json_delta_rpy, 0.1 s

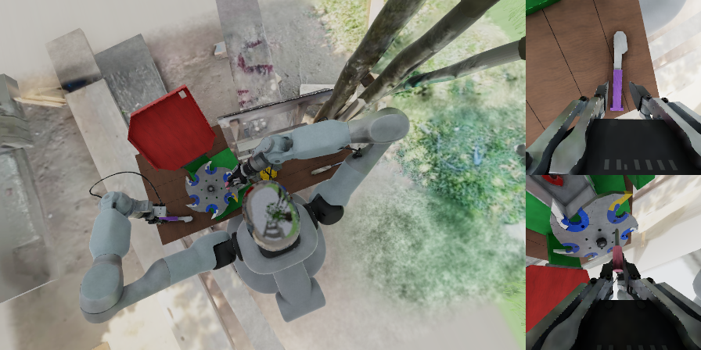R 233 113 649, -7 76 -65, -92 21 34, 16. L 219 448 485, -26 -21 -94, -92 34 18, 36. Camera 51 23 1626, 17 -7 -98, -37 -93 0

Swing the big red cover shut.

{"right": {"position": {"x": 1.7, "y": -10.7, "z": 1.4}, "rotation": {"roll": 0.3, "pitch": 2.5, "yaw": -3.0}, "grip": 0.00}}
